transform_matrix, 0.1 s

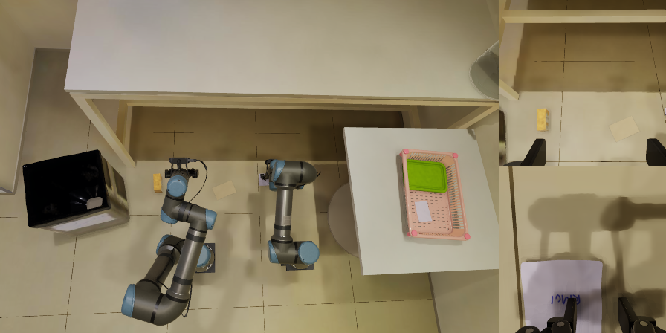R 557 -177 15, 0 1 -100, 2 -100 -1, 40. L 376 351 797, 51 1 -86, 1 -100 -1, 88. Camera -122 195 2373, 31 -10 -95, -3 -100 9
right matrix: 1.000 0.023 0.001 0.557 0.023 -1.000 0.007 -0.177 0.002 -0.007 -1.000 0.015; gripper: 0.040
left matrix: 0.859 0.007 0.512 0.376 0.002 -1.000 0.011 0.351 0.512 -0.009 -0.859 0.797; gripper: 0.088

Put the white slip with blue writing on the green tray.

right matrix: 1.000 0.024 0.003 0.558 0.024 -1.000 0.007 -0.177 0.003 -0.006 -1.000 0.013
